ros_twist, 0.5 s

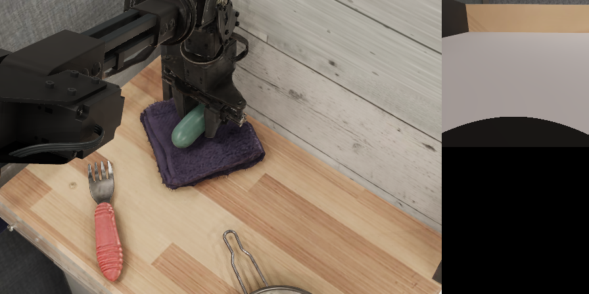R 378 124 33, 0 1 -100, 2 -100 -1, 24. Camera 37 -189 596, 46 39 -80, 65 -76 0

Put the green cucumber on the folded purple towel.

twist: {linear: {x: 0.002, y: 0.000, z: 0.002}, angular: {x: 0.00, y: 0.02, z: -0.01}}
gripper: {position: 0.012}
